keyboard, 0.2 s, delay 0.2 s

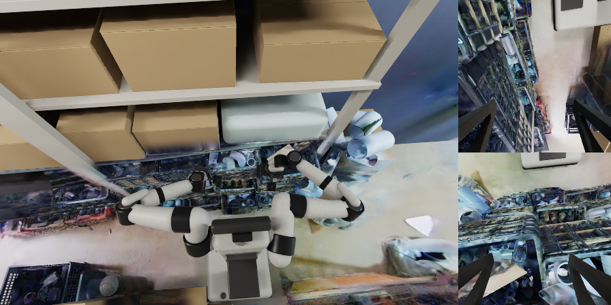R 181 1159 474, -3 100 4, -100 -3 3, 86. L -172 1195 445, -8 100 6, -7 5 -100, 88. Camera 2209, -2 88 47, 100 2 0

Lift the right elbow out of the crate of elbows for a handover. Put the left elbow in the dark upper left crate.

R> a14 f6 w18 i7 e6 j2 x19 L> d12 r2 w23 i4 e15 j9 x10
